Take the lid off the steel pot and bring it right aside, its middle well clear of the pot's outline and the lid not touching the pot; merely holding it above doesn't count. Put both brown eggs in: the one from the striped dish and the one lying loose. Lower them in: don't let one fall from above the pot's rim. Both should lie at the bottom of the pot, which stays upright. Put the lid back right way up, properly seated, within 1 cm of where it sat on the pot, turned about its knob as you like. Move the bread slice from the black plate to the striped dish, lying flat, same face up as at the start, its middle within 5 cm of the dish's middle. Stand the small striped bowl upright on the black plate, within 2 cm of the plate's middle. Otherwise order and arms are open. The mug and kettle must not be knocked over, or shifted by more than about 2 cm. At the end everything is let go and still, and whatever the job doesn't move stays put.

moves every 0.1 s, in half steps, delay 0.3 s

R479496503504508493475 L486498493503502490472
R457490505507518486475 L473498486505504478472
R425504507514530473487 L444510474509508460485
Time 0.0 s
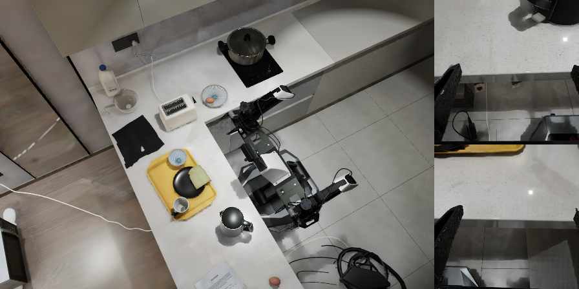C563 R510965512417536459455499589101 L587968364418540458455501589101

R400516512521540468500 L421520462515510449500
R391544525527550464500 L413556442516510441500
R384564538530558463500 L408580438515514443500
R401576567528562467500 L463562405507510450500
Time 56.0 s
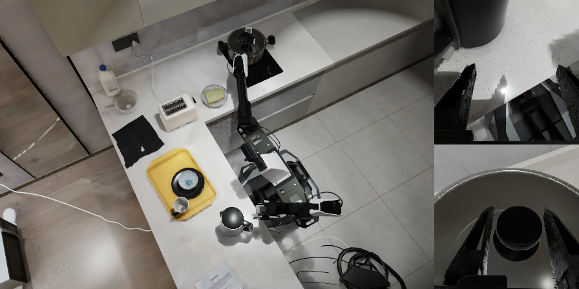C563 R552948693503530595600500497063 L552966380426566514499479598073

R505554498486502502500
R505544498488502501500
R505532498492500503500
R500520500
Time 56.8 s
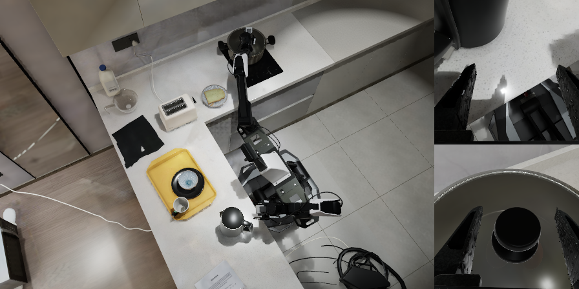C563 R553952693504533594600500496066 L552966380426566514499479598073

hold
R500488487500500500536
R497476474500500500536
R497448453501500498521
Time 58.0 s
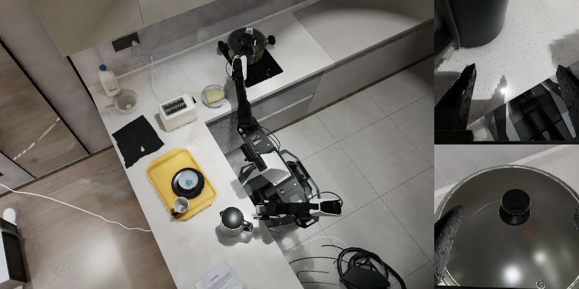C563 R552939676503535594600501496101 L552966380426566514499479598073

R502492496
R501490498
R501490498
R501490498
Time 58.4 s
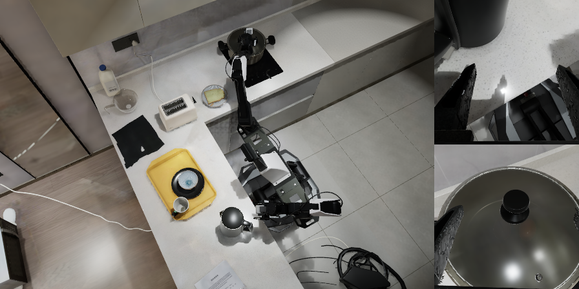C563 R552938675503535594600501496101 L552966380426566514499479598073

R501494498
hold
hold
hold
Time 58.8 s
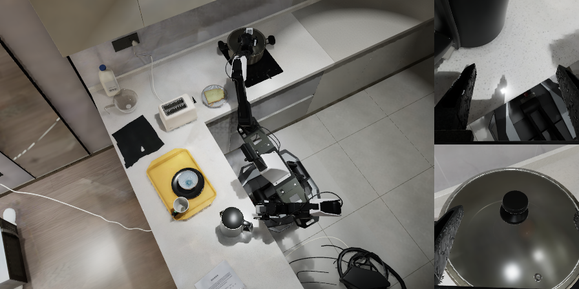C563 R552937675504534594600501496101 L552966380426566514499479598073

hold
hold
hold
hold
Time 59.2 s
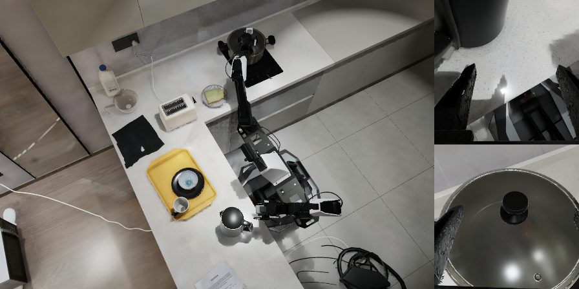C563 R552937675504534594600501496101 L552966380426566514499479598073

hold
hold
hold
hold
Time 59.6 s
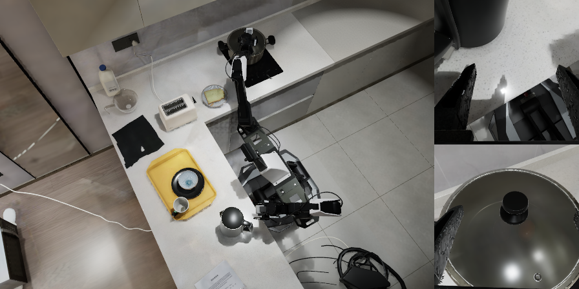C563 R552937675504534594600501496101 L552966380426566514499479598073

hold
hold
hold
hold
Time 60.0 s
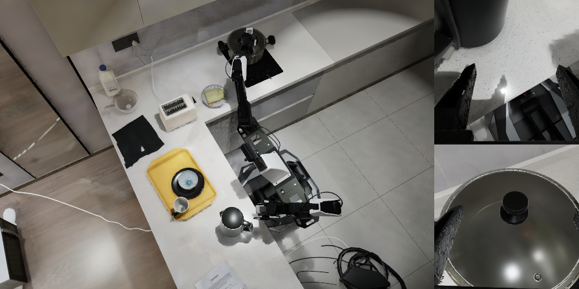C563 R552937675504534594600501496101 L552966380426566514499479598073

done
